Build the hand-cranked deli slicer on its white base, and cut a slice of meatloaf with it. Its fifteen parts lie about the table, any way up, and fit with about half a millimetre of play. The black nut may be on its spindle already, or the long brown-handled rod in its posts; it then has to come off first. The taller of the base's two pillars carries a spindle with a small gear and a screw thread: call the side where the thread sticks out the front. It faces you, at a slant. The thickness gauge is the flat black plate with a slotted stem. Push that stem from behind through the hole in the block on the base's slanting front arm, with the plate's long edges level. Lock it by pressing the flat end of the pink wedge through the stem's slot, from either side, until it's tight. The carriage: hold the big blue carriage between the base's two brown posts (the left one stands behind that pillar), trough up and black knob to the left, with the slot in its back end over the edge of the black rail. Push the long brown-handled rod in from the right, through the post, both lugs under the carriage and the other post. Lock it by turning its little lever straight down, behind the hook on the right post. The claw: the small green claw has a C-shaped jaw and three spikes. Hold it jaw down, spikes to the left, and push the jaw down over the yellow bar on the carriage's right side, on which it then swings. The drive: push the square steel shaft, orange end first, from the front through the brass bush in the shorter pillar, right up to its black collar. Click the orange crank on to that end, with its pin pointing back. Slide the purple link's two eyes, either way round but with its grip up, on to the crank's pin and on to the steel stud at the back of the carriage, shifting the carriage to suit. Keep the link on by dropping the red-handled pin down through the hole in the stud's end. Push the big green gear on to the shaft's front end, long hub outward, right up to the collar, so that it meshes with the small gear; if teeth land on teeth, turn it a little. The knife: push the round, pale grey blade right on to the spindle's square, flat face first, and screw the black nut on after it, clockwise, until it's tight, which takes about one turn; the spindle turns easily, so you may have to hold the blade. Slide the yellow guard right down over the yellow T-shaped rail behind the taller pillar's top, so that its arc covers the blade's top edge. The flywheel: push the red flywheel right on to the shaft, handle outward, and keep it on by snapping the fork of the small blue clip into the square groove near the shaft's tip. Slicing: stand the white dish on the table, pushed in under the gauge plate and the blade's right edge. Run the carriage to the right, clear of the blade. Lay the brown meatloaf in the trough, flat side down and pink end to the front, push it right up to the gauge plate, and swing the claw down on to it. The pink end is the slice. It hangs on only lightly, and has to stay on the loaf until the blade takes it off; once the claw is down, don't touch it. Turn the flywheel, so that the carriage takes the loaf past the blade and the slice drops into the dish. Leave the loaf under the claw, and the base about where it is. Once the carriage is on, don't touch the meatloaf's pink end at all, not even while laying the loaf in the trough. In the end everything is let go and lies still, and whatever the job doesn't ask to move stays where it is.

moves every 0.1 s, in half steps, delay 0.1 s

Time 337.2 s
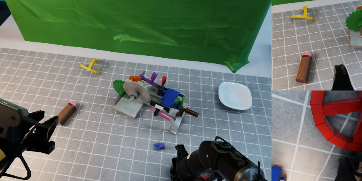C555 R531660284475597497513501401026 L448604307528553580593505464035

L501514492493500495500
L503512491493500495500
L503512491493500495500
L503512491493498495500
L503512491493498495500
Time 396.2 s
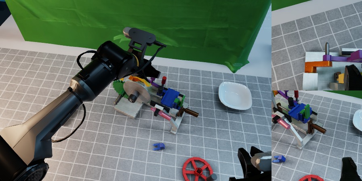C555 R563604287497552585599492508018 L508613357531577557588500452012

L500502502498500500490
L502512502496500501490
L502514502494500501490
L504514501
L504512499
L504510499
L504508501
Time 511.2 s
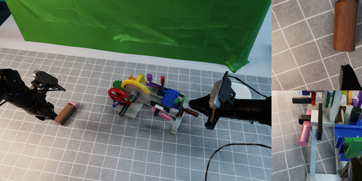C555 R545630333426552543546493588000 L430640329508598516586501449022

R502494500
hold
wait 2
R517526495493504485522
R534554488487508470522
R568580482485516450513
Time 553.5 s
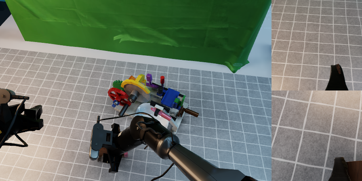C555 R473652301438579502501499600035 L430611318507561579599502490043

R540406530499558506490 L496492501
R557422537497568505490 L496492501
R568436539496570503490 L496492499
R574444542496570503490 L496492499
R579446545498570502490 L496494501
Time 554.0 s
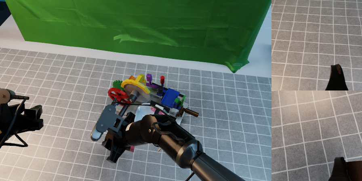C555 R482636309444578528543499590035 L430611318507561579599502490043

R579448547499572504490 L496494501
R580448549499572504490 L496494501
R580450549501572504490 L496494501
R580450549501572504490 L496494501
R579448555503574504490 L496494501
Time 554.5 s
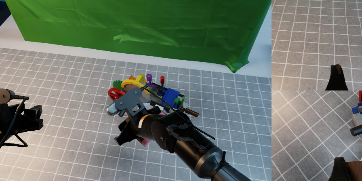C555 R498628319464578551581499558035 L430611318507561579599502490043

R581446557503574506490 L496494501
R583456557501574504490 L498494500
R587468558498574502490 L498496500
R586480562498572500490 L498496500
R588488562496570501490
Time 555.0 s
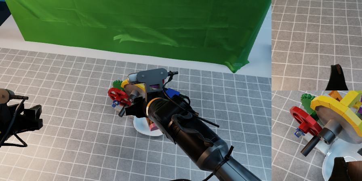C555 R511620330489576564599501516035 L430611318506561579600502490043

R586492564496570501490
R586492564498570498490
R582496565498562498490
R580502565498554498490
R571512559498542498490
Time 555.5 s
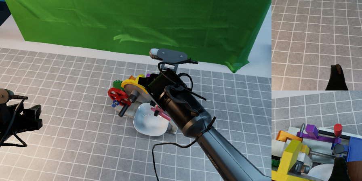C555 R527619346519576562594503467035 L430611318506561579600502491043

R564520554497532496490
R547532536497520496490
R535538524497512496490
R522536512498508498490
R514532510
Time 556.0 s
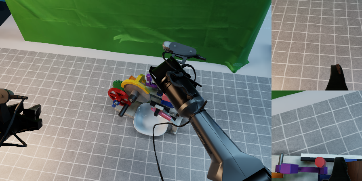C555 R535625355528577557589501454035 L430611318506560580600502491043

R509522507
R509512503
R508506501
R510502500
R510500498
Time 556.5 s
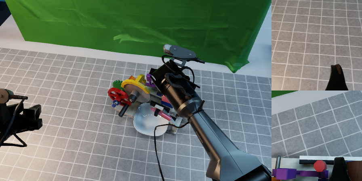C555 R535628355528577557589502454035 L430611318506560580600502491043

R510500498
R508500499
R508498499
R508498499
R508498499
R508498499
R508498499
R508500499
R506500499
R504498499
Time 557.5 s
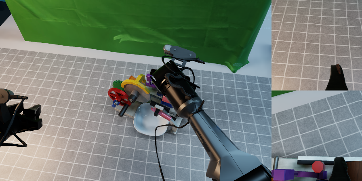C555 R536629355529577557588501453035 L430611318506560580600502491043

R502496500
R502496500
R502496500
R502496500
R502496500
R502496500
R502496500
R502496500
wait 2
R500500498500504500490
R499506496502510500490
R499510494502514500490
R497512492500512500490
R495512493498506498490
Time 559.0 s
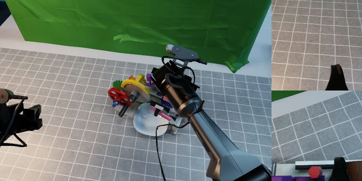C555 R537628355532576557585502448035 L430611318506560580600502491043

R493510493
R495508495
R495508495
R495508495
R495508495
R495508495
R495508495
R495508495
R495508495
R497506496
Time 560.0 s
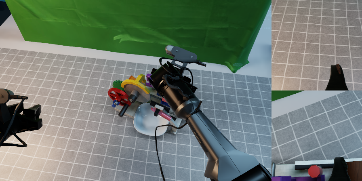C555 R537629355533576556585502448035 L430611318506560580600502491043

R498504498
hold
hold
hold
hold
hold
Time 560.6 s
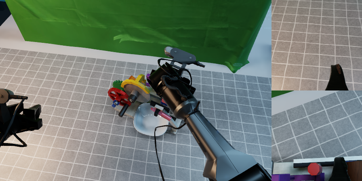C555 R536630355534576555585501447035 L430611318506560580600502491043

hold
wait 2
R500508500
R500512500500500498490
R500518500
R500518500
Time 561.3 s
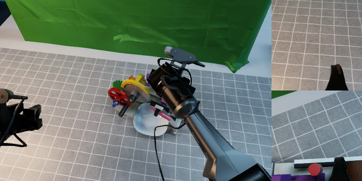C555 R537630355534576555585500447035 L430611318506560580600502491043

R498520500501500496490
R496520503
R496520503
R496522503
R498524502
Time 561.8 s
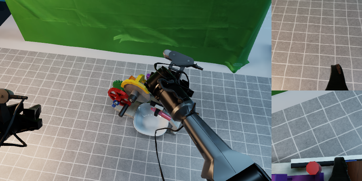C555 R537633354536575555584499446035 L430611318506560580600502491043

R498522502
R498522502
R498522502
R500520500
R500514500
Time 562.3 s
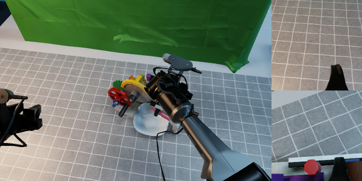C555 R537636354536575555584499446035 L430611318506560580600502491043

R500508502
R500504502
R500504500
R500504500
R500504500
R500504502
R500504502
R500504500
R500504500
R500504500
R500504500
R500504500
R500504500
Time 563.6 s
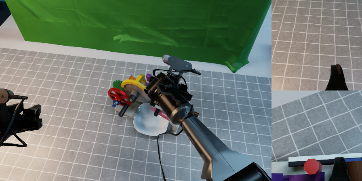C555 R536637354536575556585499447035 L430611318506560580600502491043

R500504500
R500504500
R500504500
R500504500
hold
hold
hold
R500500500
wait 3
R497500496
R494500491
R494500487
R493500485
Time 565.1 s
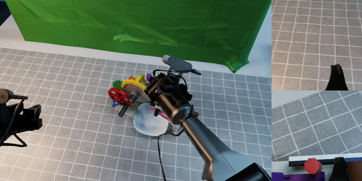C555 R536637354535575556585500447035 L430611318506560580600502491043

R493500483
R493500481
R493500485
R496500489
R499500492
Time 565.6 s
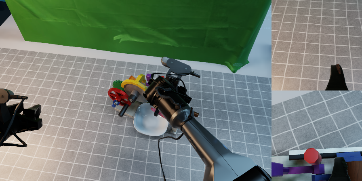C555 R535637352535574557585500447035 L430611318506560580600502491043

R499498492
R499500492
R499500492
R497498492
R499500492
R499500492
R499500492
R499500492
R499500492
R499500492
R497498494
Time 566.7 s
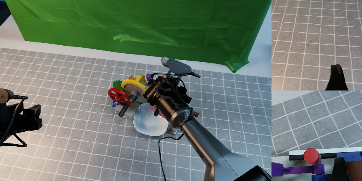C555 R535637352535574557585500447035 L430611318506560580600502491043

R500500500
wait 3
R500500500500500500514
R500500500500500500506
hold
hold
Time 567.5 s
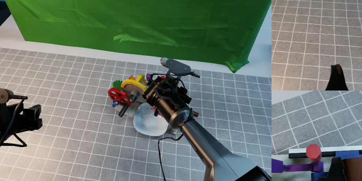C555 R535637351536574557585499448041 L430611318506560580600502491043

R503488504
R503474504
R502462502
R503456504
R505458503
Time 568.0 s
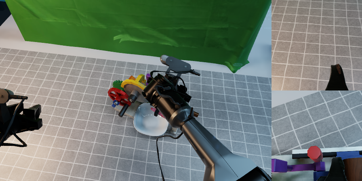C555 R534634352535574557585500448041 L430611318506560580600502491043

R505460503
R504474501
R504484501
R504490501
R505490503
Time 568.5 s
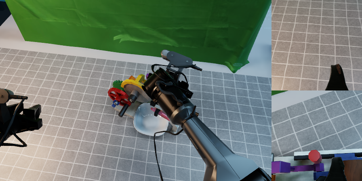C555 R534630351536575556585499447041 L430611318506560580600502491043

R503490504
R505490503
R505492503
R505492503
R505492503
R505492503
R505492503
R505492503
R505492503
R505494503
R504496501
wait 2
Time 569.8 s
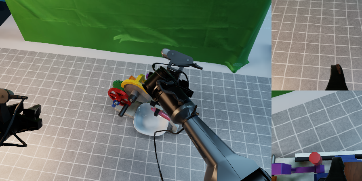C555 R535629352535574557585500447041 L430611318506560580600502491043

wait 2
R510482496499498506495
R519464491496494513495
R534454474494488523490
R546454460491484532490
R543472446490480536490
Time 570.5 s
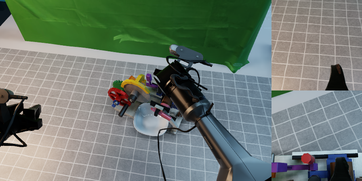C555 R539623349528579555586505450030 L430611318506560580600502491043

R533488444494482534490
R518498452497484527490
R508512466498488523490
R504518477499490518492
R505522481500492514494
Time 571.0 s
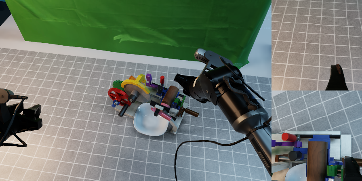C555 R546622338505586551588520457009 L430611318506560580600502491043

R504520485502492512495
R501512492502494510500
R496510499503496506500
R492510503
R491514506
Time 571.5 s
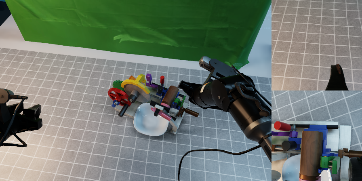C555 R547625335499587549588524459000 L430611318506560580600502491043

R489514508
R489514506
R491512506
R491510506
R493508505
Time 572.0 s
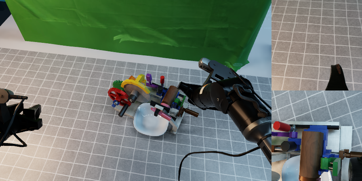C555 R547626335499586550588525460000 L430611318506560580600502491043

R492508503
R493508505
R493508505
R493508505
R492508503
R493508505
R494508503
R496506503
R496506503
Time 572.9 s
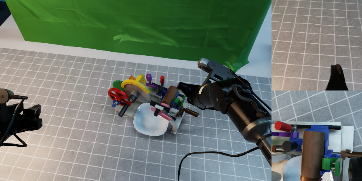C555 R546627336498586551588525460000 L430611318506560580600502491043

R496506503
R496506503
R496506503
R498506500
R500504500
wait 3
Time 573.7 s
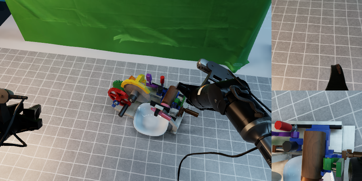C555 R546627336498586551588526460000 L430611318506560580600502491043

R494500503
R489500506
R483498509
R480494512
R476490516
R474490517
R472492515
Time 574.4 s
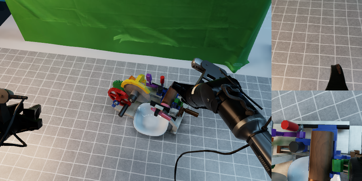C555 R542628338498586551588526460000 L430611318506560580600502491043

R472494513
R472494513
R472494513
R474494513
R475494510
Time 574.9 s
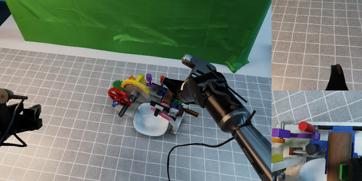C555 R535628342498586551588526460000 L430611318506560580600502491043

R479494508
R485492507
R492478503
R498464500
R501458496
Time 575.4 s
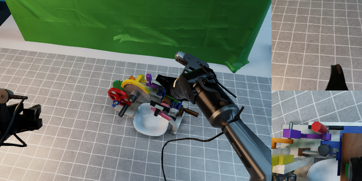C555 R532627344498586551588526460000 L430611318506560580600502491043

R501458496
R501472494
R501482496
R501492496
R501494496
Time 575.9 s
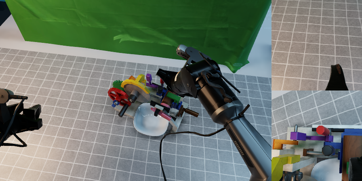C555 R532622344499586551588526459000 L430611318506560580600502491043

R501494496
R501494496
R501494496
R501494496
R499494496
R500494498
R500494500
R498496500
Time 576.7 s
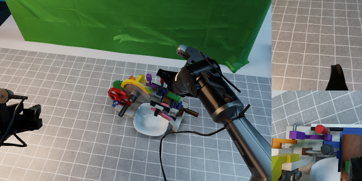C555 R532622343499586551588525459000 L430611318506560580600502491043

R498496500
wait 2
R505482481500500500530 L528508511502508498492
R512466461500500500530 L555516523503516493492
R511466459500500500519 L553518523503516493493
R521460456504496497500 L559528524501518494500
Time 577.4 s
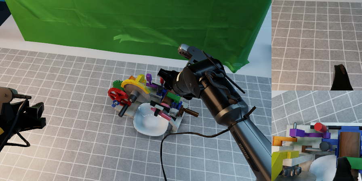C555 R533617340499586551588526460030 L435610321512557581599501485034

R530460452507490495500 L569538523499520492500
R537456447511486492500 L581544524500522490500
R528464465511488494500 L560536518499516492500
R531464468513488496500 L561536514499514494500
R536466461515486493500 L569540510499516494500
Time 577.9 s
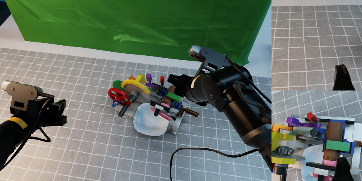C555 R538610331498583555592523468030 L448614326525555580596497473033

R542462450519484493500 L581548512501518492500
R530470464515488495500 L556540508499512494500
R530472462517488493500 L556542505499510494500
R533476456519486491500 L563548501499512496500
R539476442521484490500 L575558499500514498500
